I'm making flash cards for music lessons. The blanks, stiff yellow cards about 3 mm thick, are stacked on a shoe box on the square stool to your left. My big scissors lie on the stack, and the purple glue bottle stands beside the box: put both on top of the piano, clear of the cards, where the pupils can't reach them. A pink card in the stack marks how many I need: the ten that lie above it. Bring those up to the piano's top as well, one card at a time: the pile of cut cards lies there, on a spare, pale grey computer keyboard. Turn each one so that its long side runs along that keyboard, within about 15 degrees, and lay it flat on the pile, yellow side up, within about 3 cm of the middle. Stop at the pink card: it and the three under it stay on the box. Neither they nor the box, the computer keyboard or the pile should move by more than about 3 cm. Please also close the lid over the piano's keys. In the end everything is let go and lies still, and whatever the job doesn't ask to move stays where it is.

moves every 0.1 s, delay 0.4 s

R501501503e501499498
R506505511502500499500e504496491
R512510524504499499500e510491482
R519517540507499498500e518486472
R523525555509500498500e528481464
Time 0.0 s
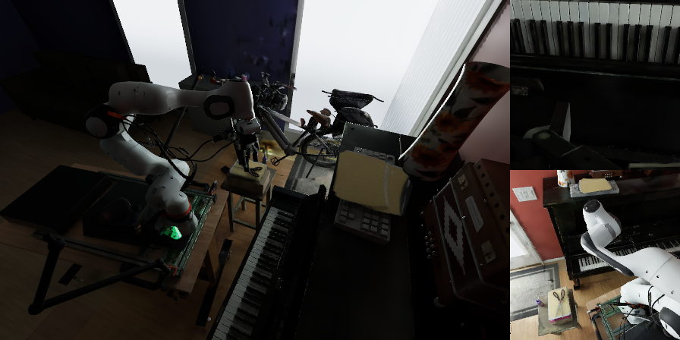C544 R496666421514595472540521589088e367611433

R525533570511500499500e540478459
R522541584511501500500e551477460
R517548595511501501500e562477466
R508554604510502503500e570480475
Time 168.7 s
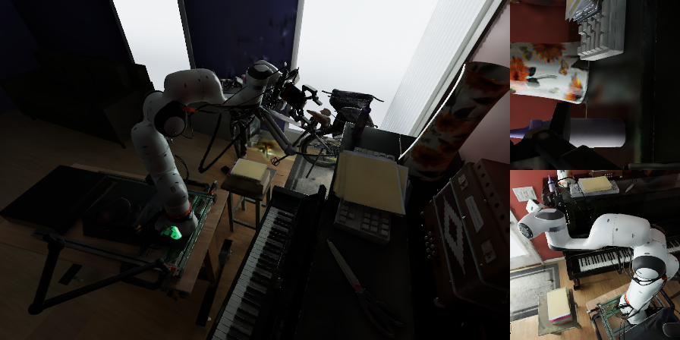C544 R562618447565527429469595508088e420601425

R502499500
R502499501
R502499501
R501499501
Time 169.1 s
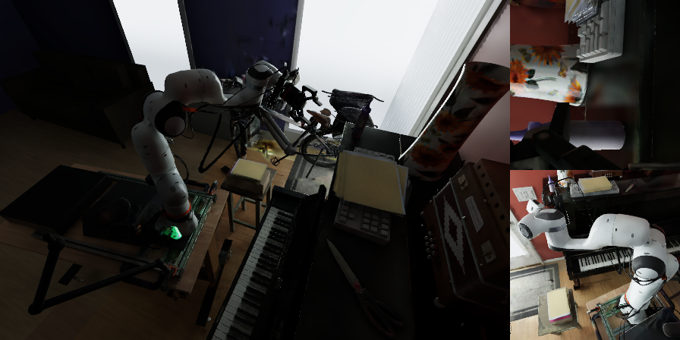C544 R562618447565527429469595508088e420601425

hold
hold
hold
hold
R501513506500498503500e501500501
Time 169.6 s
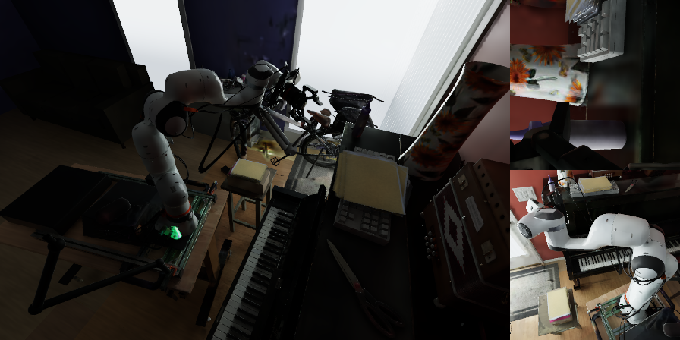C544 R562618447565527429469595508088e421602426

R505548522500493512500e506502505
R506602544501486525500e515505510
R500661566503478539500e524508515
R497632552503481531500e519506511
R480658557505478537500e524509511
R482607537505484527500e514505503
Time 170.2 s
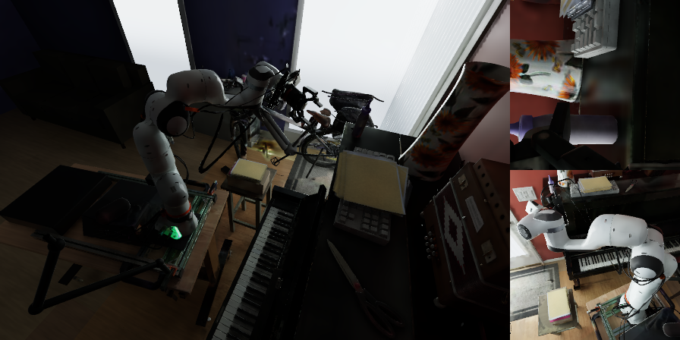C544 R563624450565530430464593507088e423602427

R460642547510480536500e521508503
R467600533509485527500e514505500
R441635545514482536500e522509501
R453595532512487526500e515506499
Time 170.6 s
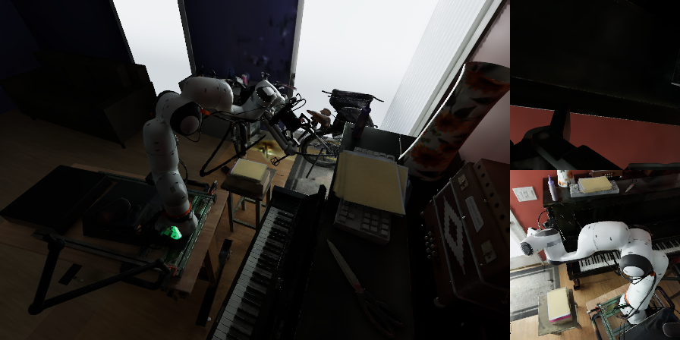C544 R562668468562554443434575499088e430605432

R428619543517485533500e523510498
R446581530514489524500e516507496
R424595538519488530500e522510495
R410595543524489531500e526513492
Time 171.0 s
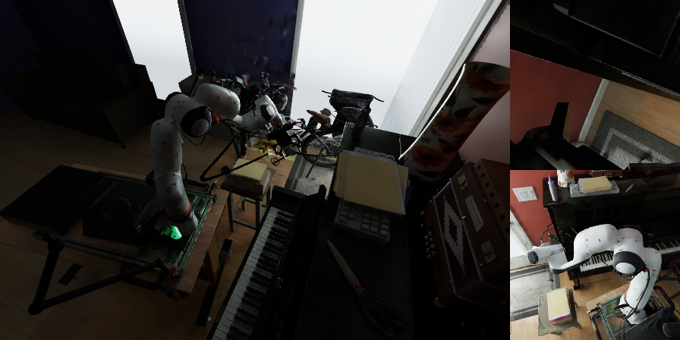C544 R550706481549576457414551493088e437608434

R428570533520492524500e519509492
R429560530520494522500e520510491
R438543526519496518500e517508490
R449530522516498514500e512505490
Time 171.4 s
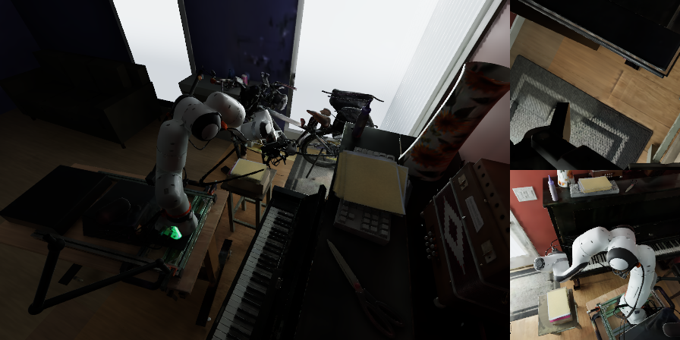C544 R531736493528593474404525488088e445612435

R468516512511499508500e506502491
R484504505507500504500
R493497502505500502500
R496495500505500501500
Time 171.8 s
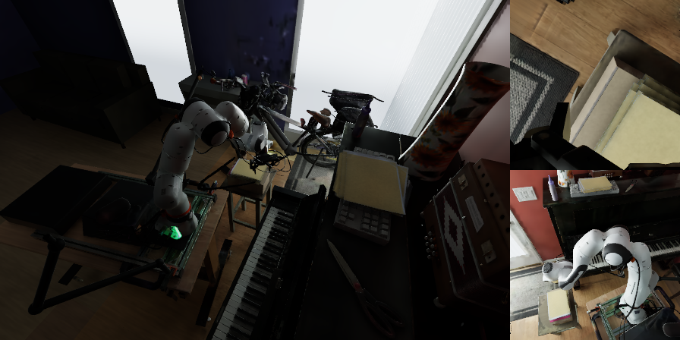C544 R510756503506600492401504484088e452616434

R497495500504500500500
R497496500504500500500
R497496498
R497496497
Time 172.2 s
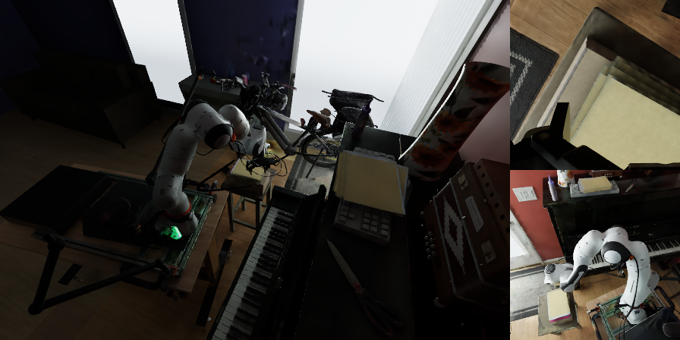C544 R504760505500600496401500484088e454618433

R498496497
R499496497
R499497498
R500498499
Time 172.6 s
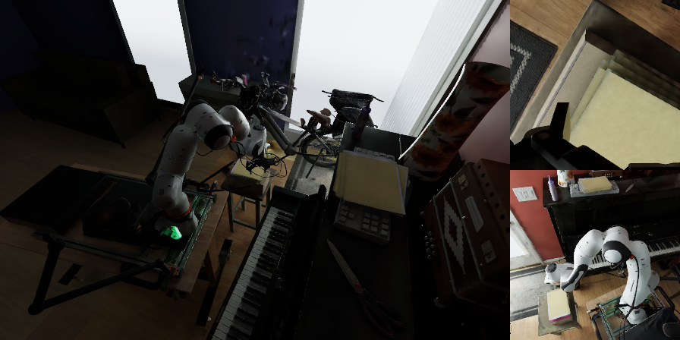C544 R504760506499600500401499484088e454618432

hold
hold
hold
hold
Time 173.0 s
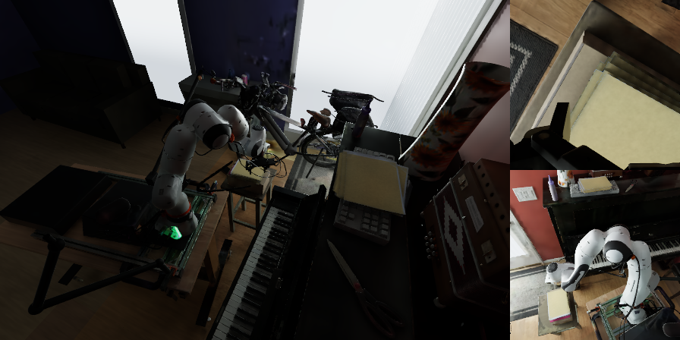C544 R504759505500600500401500484088e453617432

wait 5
R502516503e512510504
R503545505500497500500e529528512
R503561505500496500500e538537517
R503554507e534534515
R504537508
R507518508
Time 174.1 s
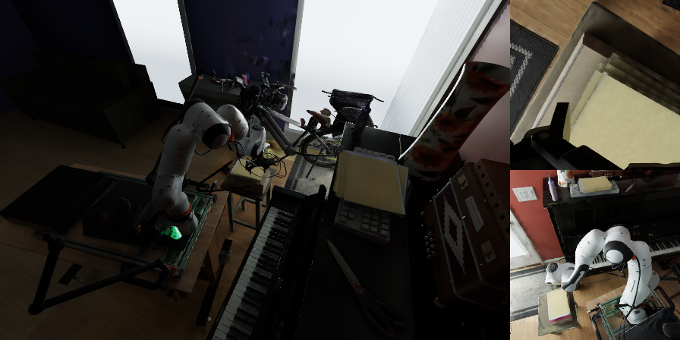C544 R503760505500600500401500483088e454617432

R509506507
R509502506
R505502504
R502504502
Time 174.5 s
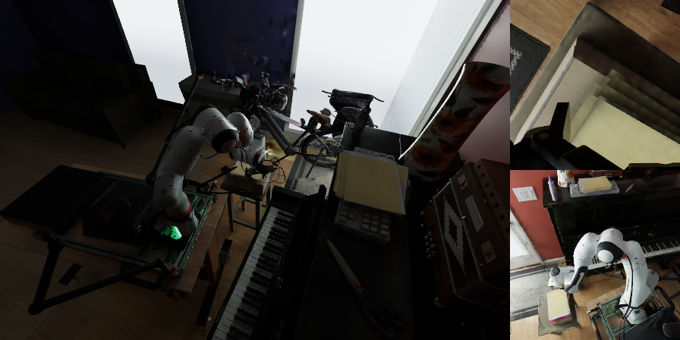C544 R502773504498600500402498480088e461624435

R500504500
R500503499
hold
hold
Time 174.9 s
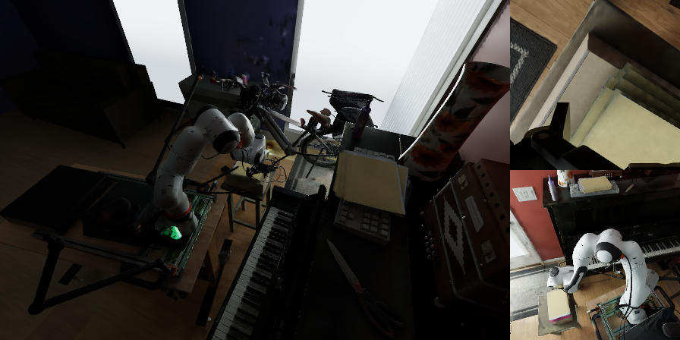C544 R504773506500600500402501480088e462625436

hold
hold
hold
hold
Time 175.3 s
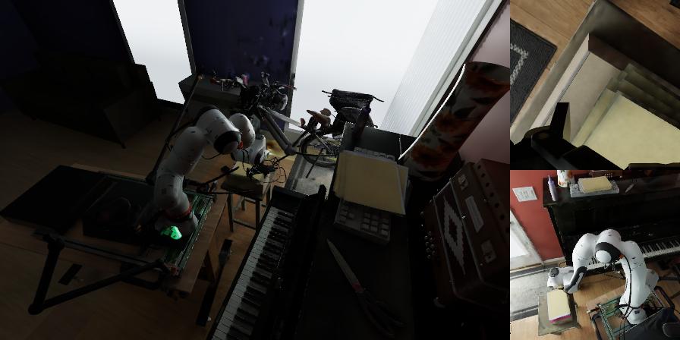C544 R504774506500600500402500481088e463626436

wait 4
Re499499499
R499499499500497500500e499499499
R499499499500494500500e499499499
R499499499500490500500e499499499
R499499499500485500500e499499499
R499499499500481500500e499499499
R499499499500477500500e499499499
R499499499500474500500e499499499
R499499499500472500500e499499499
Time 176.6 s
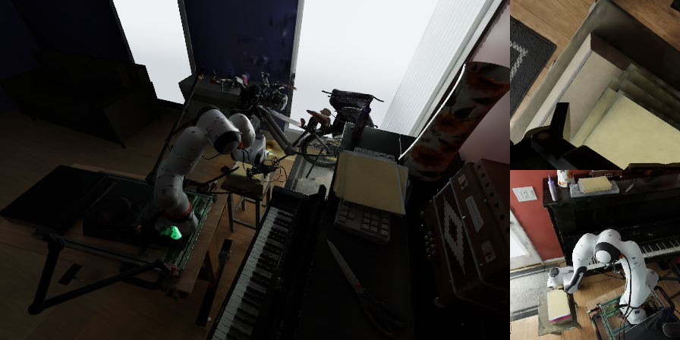C544 R504774506500600500403500476088e463626436

R499499499500469500500e499499499
R499499499500467500500e499499499
R499499499500465501500e499499499
R499499499500464501500e499499499
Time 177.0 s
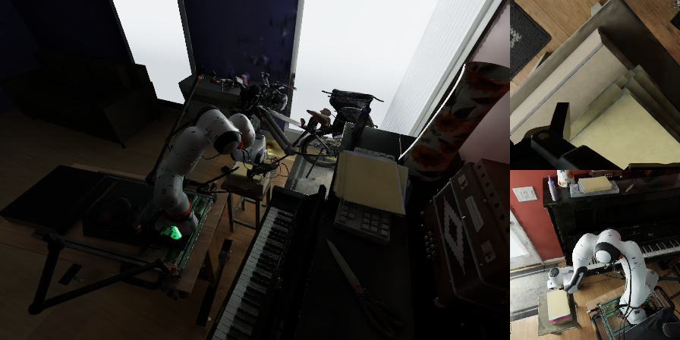C544 R505774506501600500411501455088e463626436

R499499499500463501500e499499499
R499499499500463501500e499499499
R498499499500462501500e499499499
R498499499500462501500e499499499
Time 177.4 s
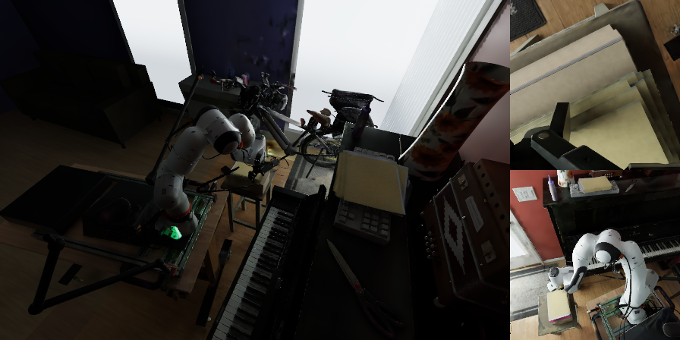C544 R505774506501600500430501429088e463626436

R498499499500462501500e499499499
R498499499500463501500e499499499
R498499499500464501500e499499499
R498499499500465501500e499499499
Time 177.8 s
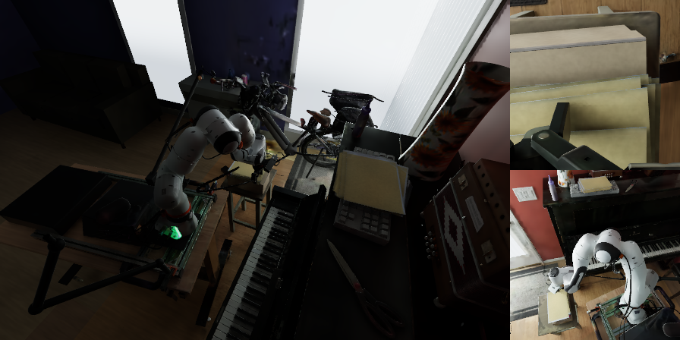C544 R505774506501600500461501408088e463626436

R498499499500466501500e499499499
R498499499500468501500e499499499
R498499499500470501500e499499499
R498499499500473501500e499499499
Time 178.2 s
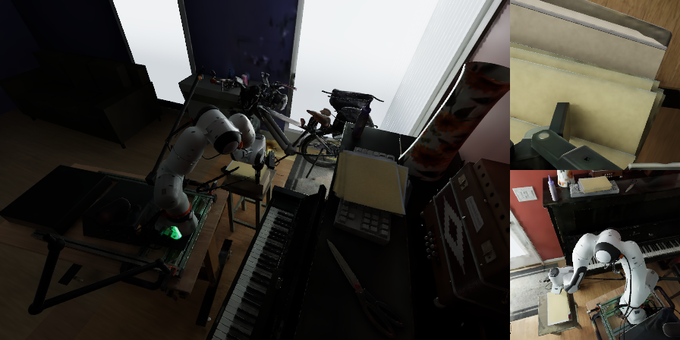C544 R505774506501600500497500400088e463626436

R498499499500476501500e499499499
R498499499500479501500e499499499
R498499499500482501500e499499499
R498499499500486501500e499499499
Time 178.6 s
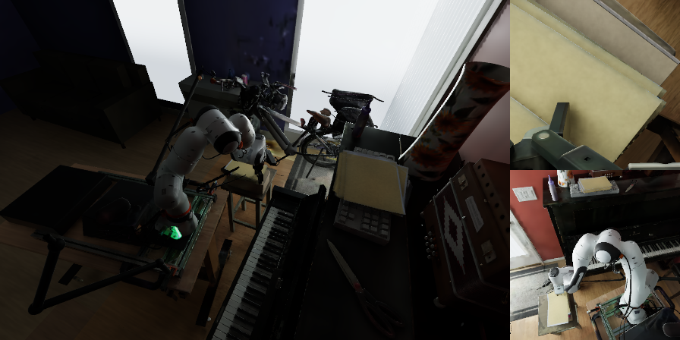C544 R505774506501600500529500404088e463626436

R497499499500490501500e499499499
R497499499500494501500e499499499
R497499499500496501500
R498499499
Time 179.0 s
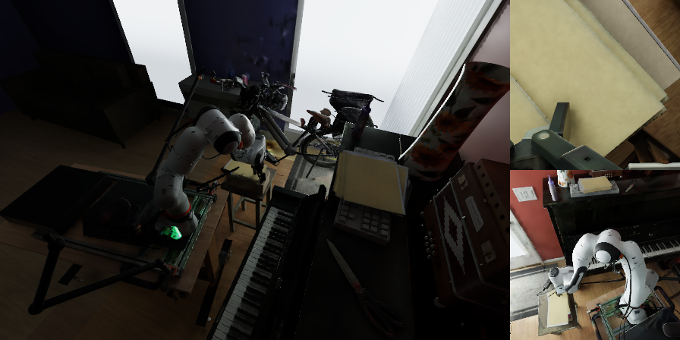C544 R505774506501600500547500412088e463626436

R497499499
R497499499
R497499499
R498499499
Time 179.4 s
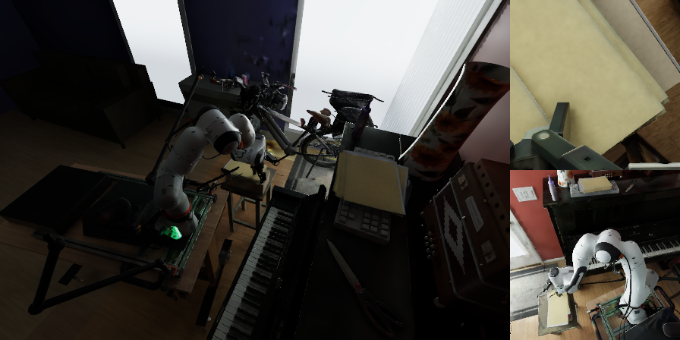C544 R505774506501600500552500415088e463626436

R498499498
R499499498
R499500499
hold
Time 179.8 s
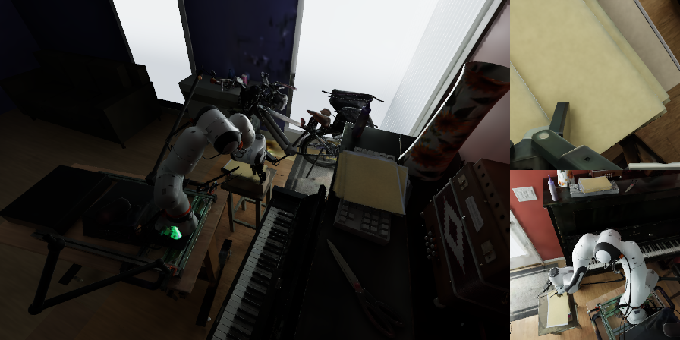C544 R505774507500600500554500416088e463626436

hold
hold
hold
hold
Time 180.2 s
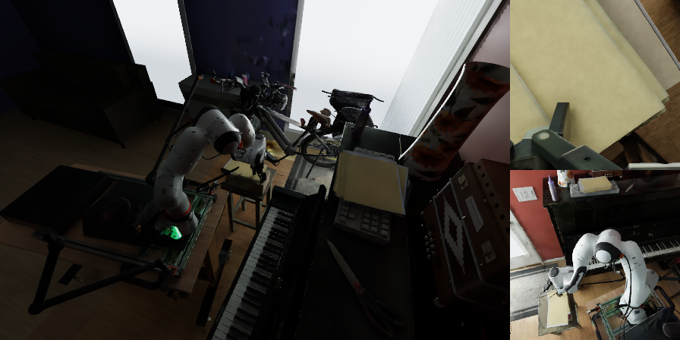C544 R504774506500600500554501416088e462626436

hold
R489485504498507498500
R479470509495514497500
R469469512493521494492
R464473514492524492492
R463481513493525490489
R466489510494526489500
R471493507495526487493
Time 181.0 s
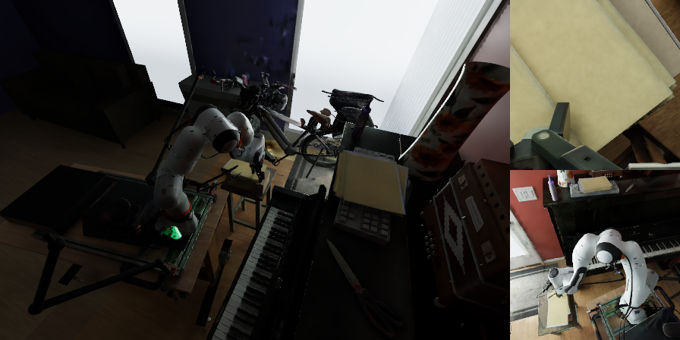C544 R501771508500600499548499412088e460624437

R476494506495526486500
R479495506497525484493
R480495508499525483500
R481496508501524482493
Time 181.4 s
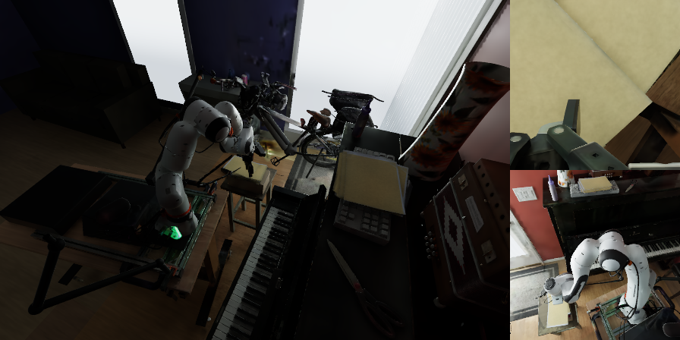C544 R489766513505600492525491404076e450618443

R482496509502524482500
R483497509504523482492
R484497510505523482500
R485497511507522482492
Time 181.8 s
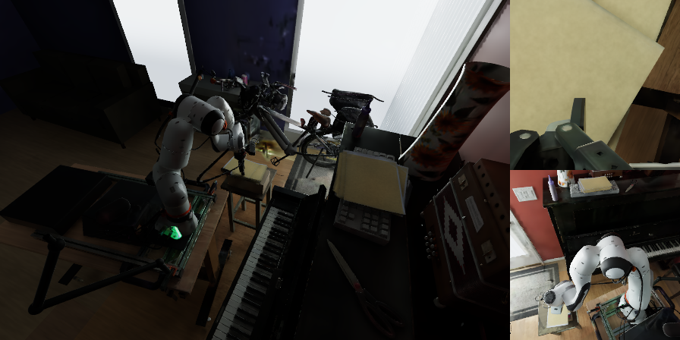C544 R479765515514598486499486401069e443616448

R485496512509522482500
R486495513510521481493
R486494513511520481500
R486493514513519482500
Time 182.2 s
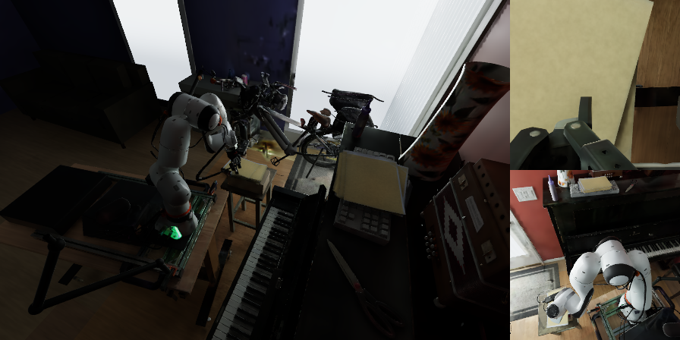C544 R472765518525595483474490404061e438615452

R486492515515519483500
R487491516517518483500
R487491516518518484500
R486491517519517485500
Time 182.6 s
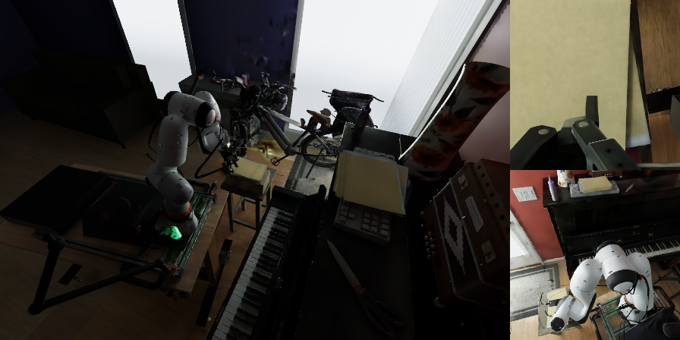C544 R465764521537592484454504412053e433615455

R486492518521516485500
R485492519522515486500
R485493519523515487500
R484494520523514489500
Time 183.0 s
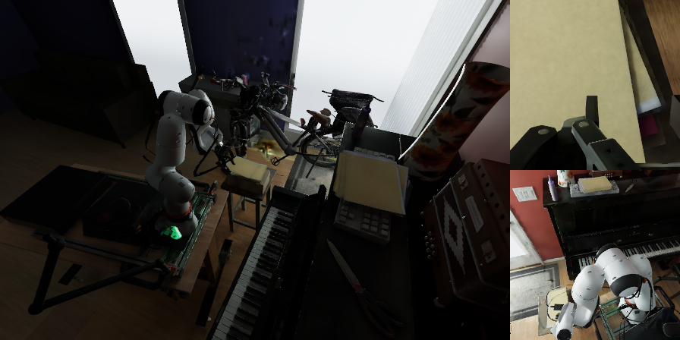C544 R460762524547588490440523424053e428614457

R483494520524514490500
R482500521525513491500
R480505521526512492500
R479519521525511493500
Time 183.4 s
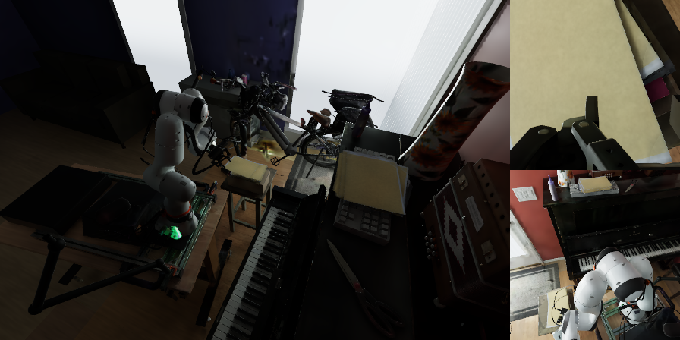C544 R454761529556583498433544441053e424614458

R477533521524510495500
R481535518520507496500
R490536517514504494500
R498534516510502491500
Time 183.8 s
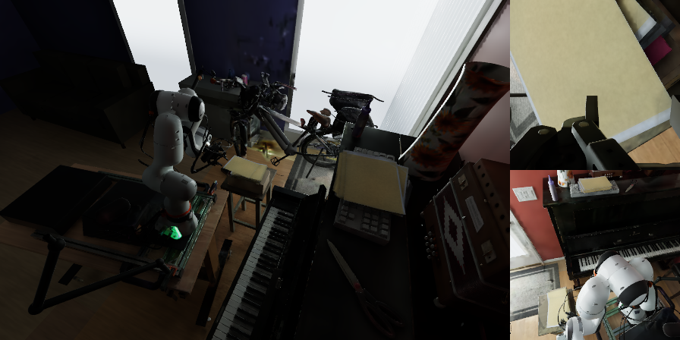C544 R448760533563577508430561463053e420614460

R509527518508500489500
R515522519508499488500
R519516519507499489500
R519512519506499491500
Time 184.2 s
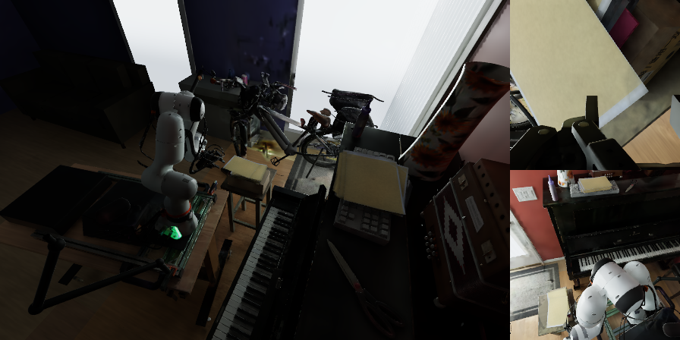C544 R443766534569571515432570479053e419618466

R517509518505498493500
R512508517505498495500
R509508515505498495500
R508508515505498496500
